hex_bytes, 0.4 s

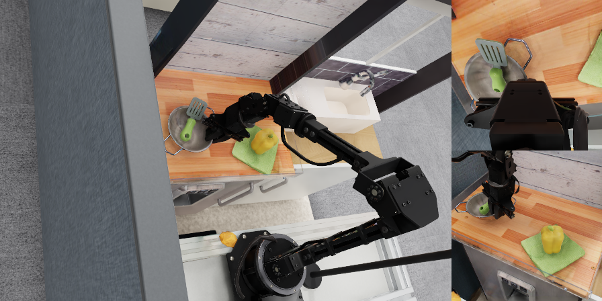R 349 649 353, -20 98 0, 98 20 -8, 7. Camera 700, 46 79 40, 86 -51 0

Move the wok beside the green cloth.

7F87FE80A800800800FFF
